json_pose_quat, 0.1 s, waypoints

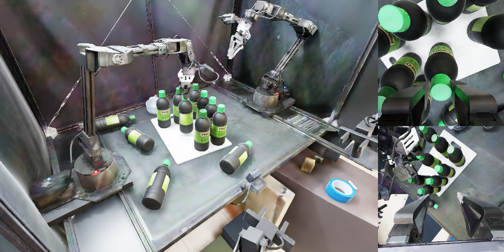R 46 -182 346, 9 57 -82, 52 -73 -44, 56. L 67 43 207, -3 0 -100, -83 56 2, 29. Camera -570 479 604, 66 -47 -59, -58 -82 0
{"right": {"position": [0.046, -0.182, 0.346], "rotation": [0.274, -0.921, -0.248, -0.125], "gripper": 0.056}, "left": {"position": [0.067, 0.043, 0.207], "rotation": [0.011, 0.467, -0.884, -0.008], "gripper": 0.029}}

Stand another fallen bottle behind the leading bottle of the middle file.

{"right": {"position": [0.047, -0.182, 0.347], "rotation": [0.277, -0.920, -0.249, -0.125]}, "left": {"position": [0.067, 0.038, 0.219], "rotation": [0.018, 0.468, -0.883, 0.008], "gripper": 0.000}}
